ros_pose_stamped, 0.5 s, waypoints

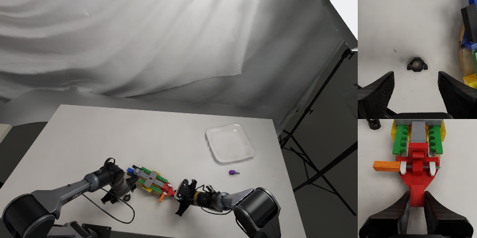R 213 -24 30, 27 68 -68, 93 -37 0, 18. L 182 201 61, 0 1 -100, 69 -72 0, 62. Camera -70 -37 919, 64 3 -77, 9 -100 3
right_pose: {position: {x: 0.2126, y: -0.0240, z: 0.0304}, orientation: {x: -0.760, y: -0.513, z: -0.329, w: 0.225}}
right_gripper: {position: 0.0180}
left_pose: {position: {x: 0.1823, y: 0.2012, z: 0.0612}, orientation: {x: -0.929, y: -0.371, z: -0.001, w: 0.002}}
left_gripper: {position: 0.0624}

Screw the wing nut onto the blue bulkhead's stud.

right_pose: {position: {x: 0.2127, y: -0.0239, z: 0.0304}, orientation: {x: -0.760, y: -0.513, z: -0.329, w: 0.225}}
right_gripper: {position: 0.0031}
left_pose: {position: {x: 0.1839, y: 0.2005, z: 0.0320}, orientation: {x: -0.929, y: -0.371, z: 0.001, w: 0.000}}
left_gripper: {position: 0.0626}
